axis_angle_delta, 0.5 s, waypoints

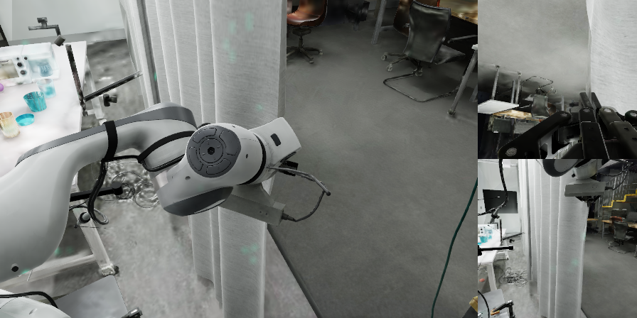R 588 -46 542, 65 41 -64, -54 84 -2, 3. Camera 201 -496 1027, 42 66 -62, 84 -54 0

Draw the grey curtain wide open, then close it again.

position: 2.0 8.2 0.0; rotation: 0.37 0.77 -0.52 1.8; gripper: 0.0
